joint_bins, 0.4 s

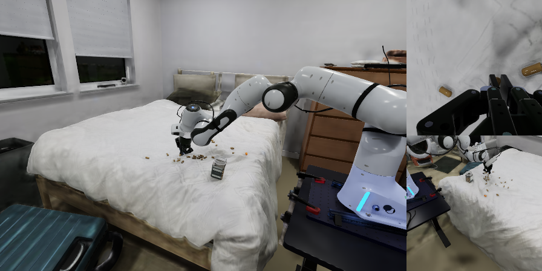R joints -4 75 0 -55 -28 152 -66, 851 -71 42, 38 -24 -89, -91 6 -41, 10. Camera 172 800 564, 49 -80 -35, -84 -53 4

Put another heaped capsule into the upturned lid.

110 119 151 108 129 148 107 0
